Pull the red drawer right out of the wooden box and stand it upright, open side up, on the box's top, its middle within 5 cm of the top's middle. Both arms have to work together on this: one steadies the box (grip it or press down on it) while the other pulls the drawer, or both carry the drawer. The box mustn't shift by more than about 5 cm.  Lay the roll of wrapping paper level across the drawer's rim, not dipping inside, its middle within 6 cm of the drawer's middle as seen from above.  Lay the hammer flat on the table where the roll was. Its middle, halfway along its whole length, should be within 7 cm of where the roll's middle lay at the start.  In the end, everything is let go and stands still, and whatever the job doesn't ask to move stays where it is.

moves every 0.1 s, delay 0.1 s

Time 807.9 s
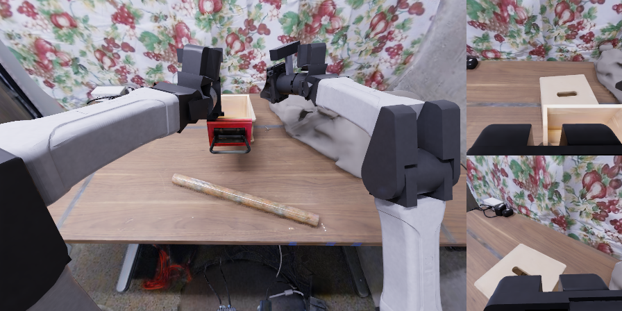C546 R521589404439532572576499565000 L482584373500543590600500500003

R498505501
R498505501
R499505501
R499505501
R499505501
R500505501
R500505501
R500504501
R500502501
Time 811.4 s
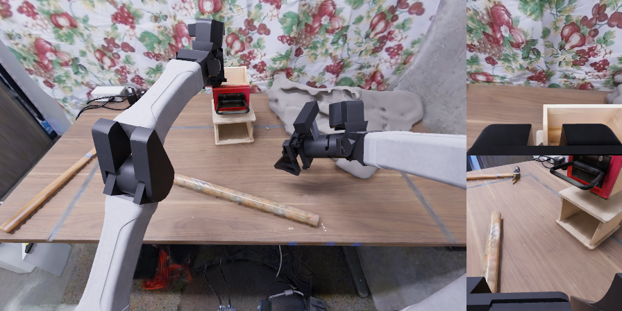C546 R530611347425549544548496587056 L482582412497539592600498504003

R490511449497490500508 L499529505495501503497
R492508455498491500505 L499528505495501502497
R493507460497492501500 L499526505495501502497
R495504467497493501500 L499525505496501502497
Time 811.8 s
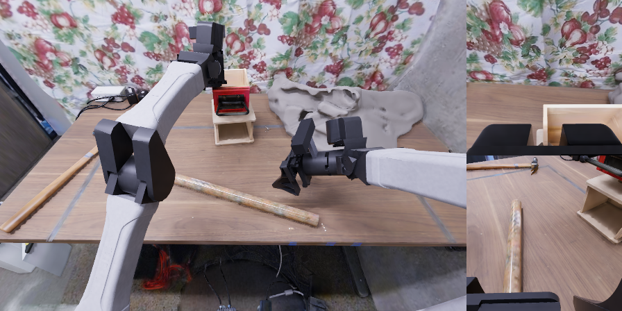C546 R528616337423551538542496591064 L482584413497540592600499504003

R496503470497494502500 L499524505496501502497
R496503470497495502500 L500522504496501502497
R496503469497495502500 L500522504496501502497
R495502471497495502500 L500522505496501502497
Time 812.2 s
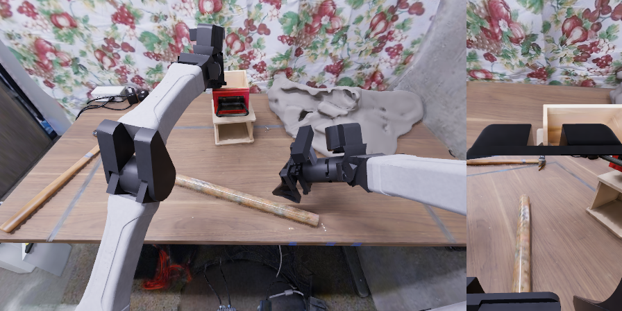C546 R527618333422552535539496592064 L482586413497541591600499504003

R495501473497495502500 L500521505497501502497
R496501473497496502500 L499519504497501502497
R496502472497496502500 L499518503497501502497
R497501474497496502500 L499518503497501502497
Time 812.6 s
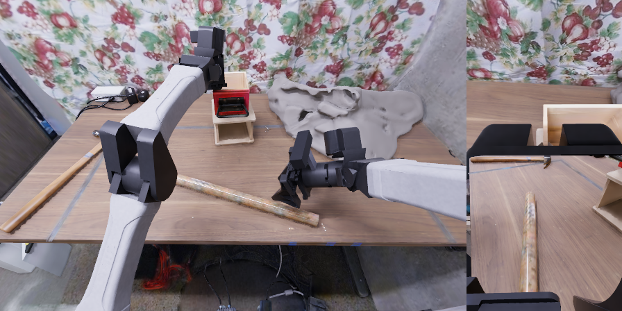C546 R527619330422553534537496593064 L482587414497541591600499504003

R497499478497496502500 L499518503497501502497
R498498481497497502500 L499518503497501502497
R498498481497497503500 L499518503497501502497
R498498481497497503500 L499517503497501502497
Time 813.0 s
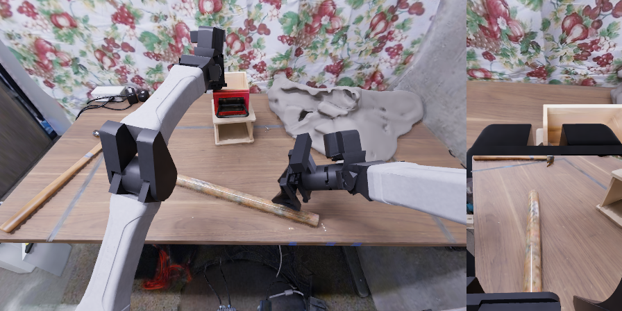C546 R526619329422553533536496593064 L482587414497541591600499504003

R498498482497498503500 L500516502497501501497
R498498484497498502500 L500510501
R499500489498499501500 L501502500
R499501494
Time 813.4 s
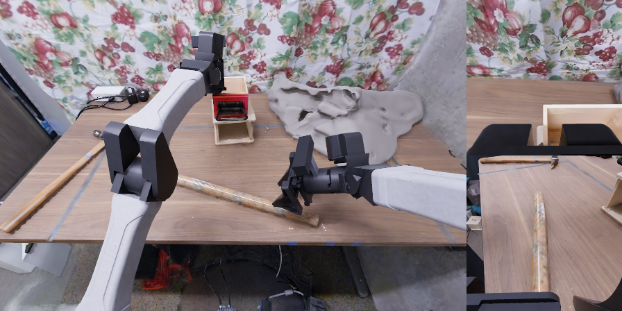C546 R526618326420552531535498594064 L482591415497543590600500503003

R500502497
hold
hold
hold
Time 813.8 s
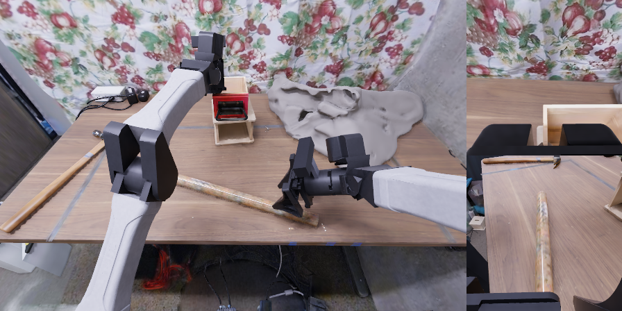C546 R526618325420552530534499594064 L482591415497543590600500503003

R499507500500499500500 L500501499500500501523
R499514499 L500500499500500501523
R499523499500498500500 L500500499500500501520
R498528502 L499503496
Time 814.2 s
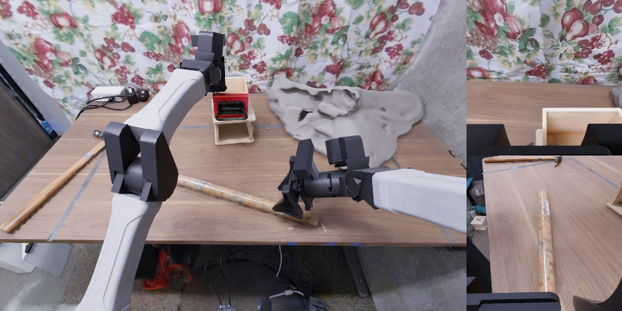C546 R526621322420553528534501594064 L482590416498540591600499503027

R498529507503497500500 L499498496499499501500
R498526510504498500500 L499493495500500501500
R498520512505498501500 L498481495503500502500
R498515513506499501500 L497472495505500502500
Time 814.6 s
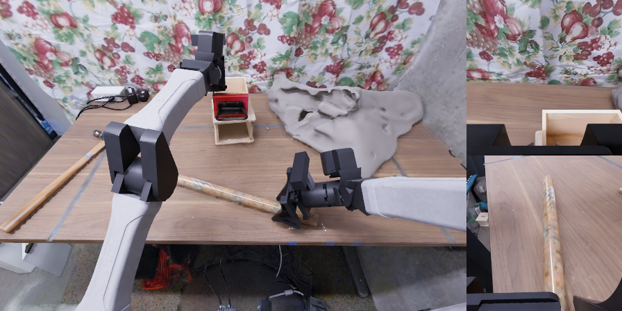C546 R526630321420554525532504595064 L482589416498539592600499503027

R499510512506499501500 L497472494504499502500
R499506511506500500500 L496467492505499502500
R499503510505500500500 L495463492506499502500
R500503510504500500500 L494460491506499502500
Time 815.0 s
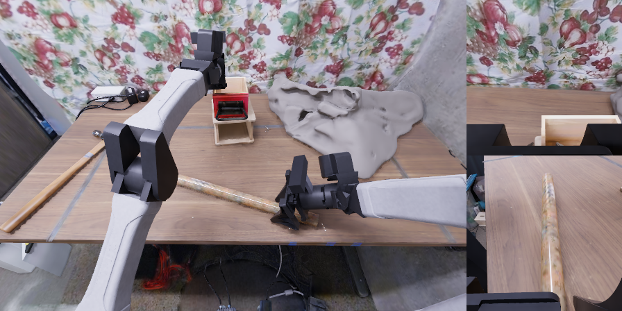C546 R526631322419553526532502595064 L482586417498536593600499502027

R500504509504500500500 L494460491506498502500
R500504509503500500500 L495464490505498502500
R500503507 L495467491505498502500
R500502505 L495466490505498501500
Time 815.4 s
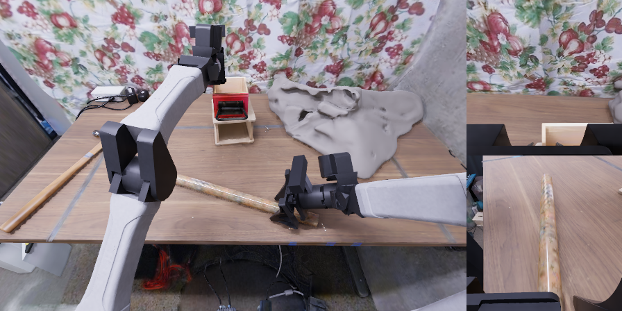C546 R525632323419552527532500595064 L482582417498533594600499502027

R501500504 L495464490505498501500
R501499503 L496465489505498501500
L496469490504498502500
L496473490503498502500
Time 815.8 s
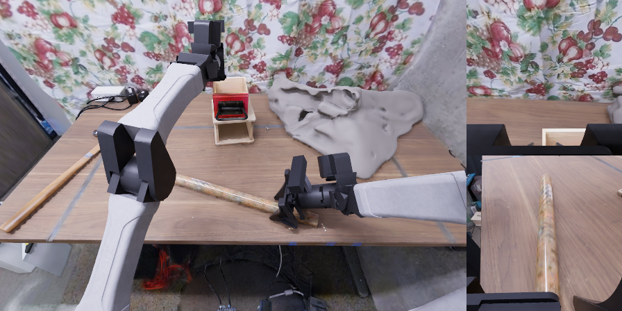C546 R525632324419552527531499595064 L482579418498530595600499502027

L496475490502498502500
L497476490502499502500
L497478490
L497484489
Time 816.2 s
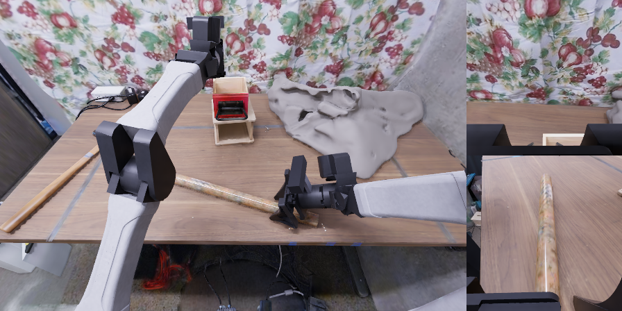C546 R525632324419552527531499595064 L482576418498528596600499502027

L497485489
L497486490
L498492491
L499502494
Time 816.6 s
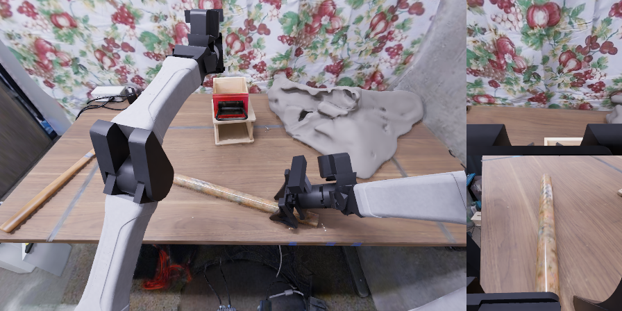C546 R525632324419552527531499595064 L481569416498524597600499503027

L499512497496499501500
L500516500496500501500
L500515501496500501500
L500511501
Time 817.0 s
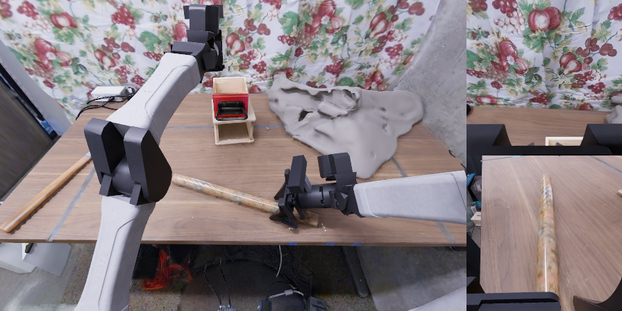C546 R525632324419552527531499595064 L481570415497527596600501503027

L501506502
L501504503
L501504503
L501504503
L501503503
L501503503
L501504503
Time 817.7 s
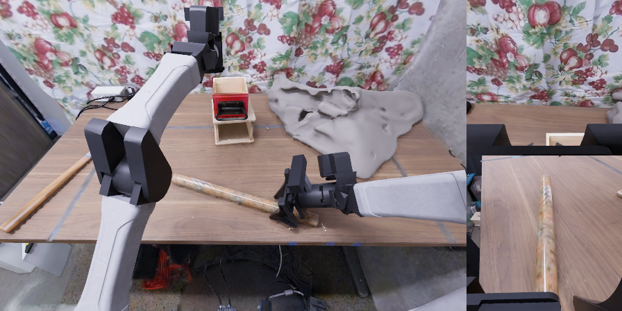C546 R525632324419552527531499595064 L481570415497527596600501503027

L501506502
L501506501
L500503501
hold
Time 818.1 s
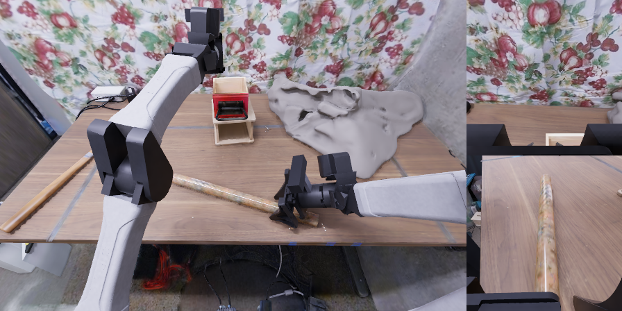C546 R525632324419552527531499595064 L481572415497527596600501503027

hold
R500500500500500500460 L488501495498501500500
R500500500500500500460 L475501491497502500500
R500500500500500500460 L464500485495503500500
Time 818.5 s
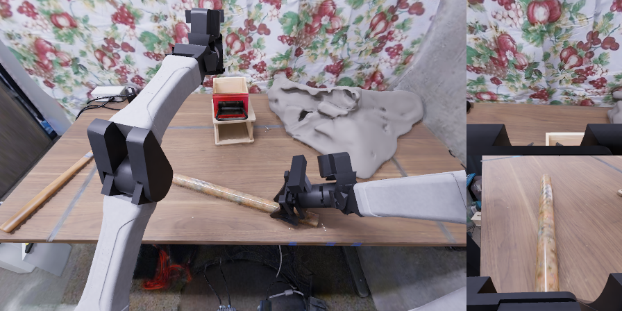C546 R525632324419552527531499595031 L481578414497533594600502502027

R500500500500500500470 L454479482499504499500
R500500501501500500472 L451456482504504499500
R500500501501500500472 L454448480507505499500
R500500501501500500472 L460453479506507499500
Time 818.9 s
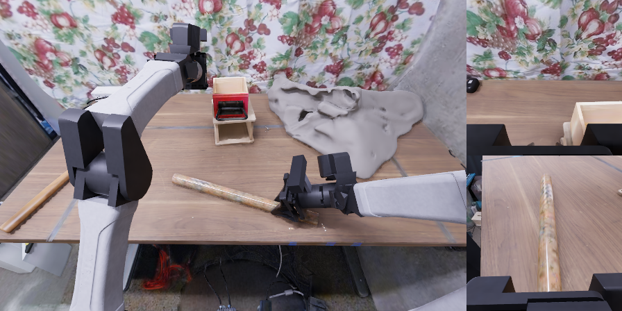C546 R525632324419552527531499595030 L464583409497543590600503502027

L464467478504508499500
L476475485503507500500
L476484484502507500500
L474488482501507500500
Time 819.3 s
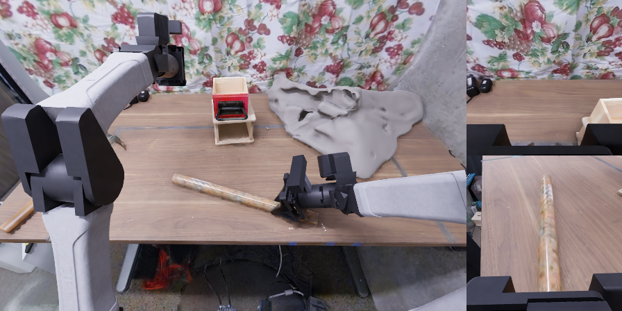C546 R525632324419552527531499595030 L453580405500544590600503499027

L468490476500507501500
L474481482503506501500
R500496500 L472479482504506501508
R500491500 L473481481504507501508
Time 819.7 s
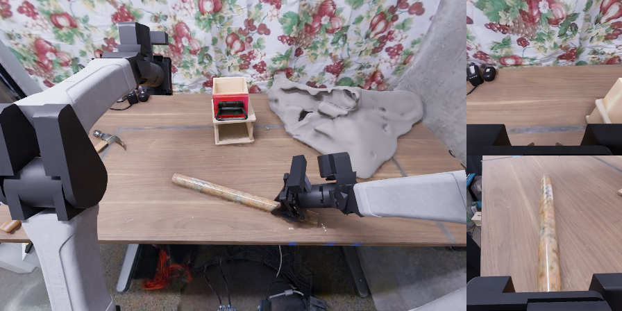C546 R525632324419552527531499595030 L443586400503551586600503495030

R500487500 L470487477502507501500
R500486500 L476484483504506501500
R500478501501501500490 L473485483503506501500
R501470502501502500490 L473487481503507502500
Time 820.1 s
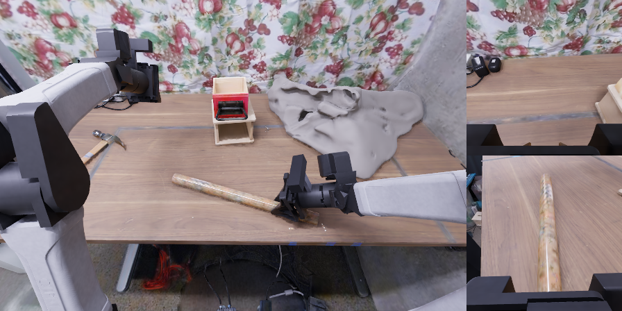C546 R525631323419552526531500595030 L434590395506555583600502492035

R501463503502503501490 L470490478502507502500
R501467504502503501490 L475487480503506502500
R501467503501504501490 L474488481502506502507
R502467501499506500490 L475490479501507502507
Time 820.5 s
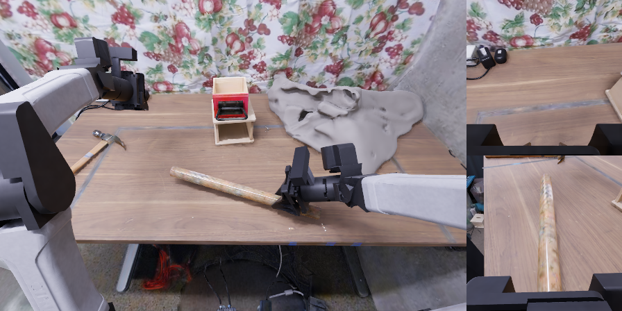C546 R525624325419551529532498595030 L424594391508558581599502489037

R503461502499507500490 L471493475500507502505
R503465502500507501490 L477494476500506501500
R503464503500507501490 L475496475498506501500
R503466501498508501490 L476496475498507502500
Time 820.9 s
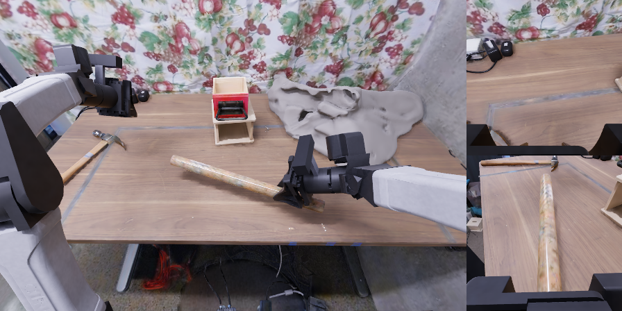C546 R526616326420550533536497593030 L414598386510560579599502486042

R504463501498509501490 L473499474498507502500
R503466502499508501490 L478497478499506502500
R503468501500507501490 L476501477497506501507
R503472500499506501490 L476506476496507501507
